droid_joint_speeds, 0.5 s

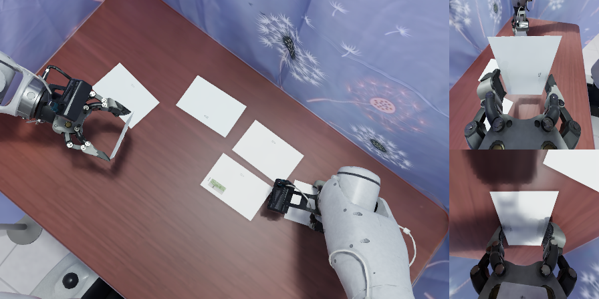R joints 4 -70 -45 -58 -44 -47 17, 483 -217 8, -1 0 -100, 95 30 0, 84. L joints 60 -17 -32 -97 57 -40 27, 342 201 173, 24 -91 -34, -97 -26 0, 84. Camera 311 -64 956, 16 10 -98, 58 -81 1

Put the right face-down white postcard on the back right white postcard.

[0.07, 0.03, 0.01, -0.08, 0.09, 0.00, 0.09, 0.39, 0.00, 0.00, 0.00, 0.00, 0.00, 0.00, 0.00, 0.36]
